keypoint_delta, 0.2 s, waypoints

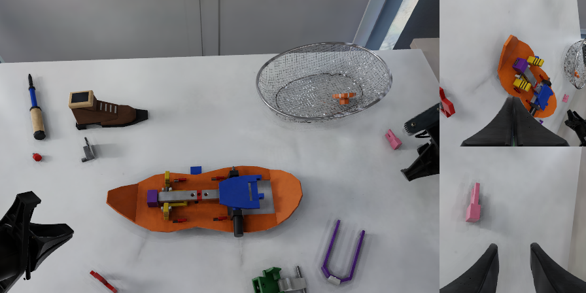R 414 585 395, 16 73 67, 82 -48 32, 29. L -223 488 183, 47 67 57, 43 -74 52, 0. Camera 643, 0 83 56, 100 0 0

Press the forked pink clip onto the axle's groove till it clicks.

R527506479445445546449472534 L500500500
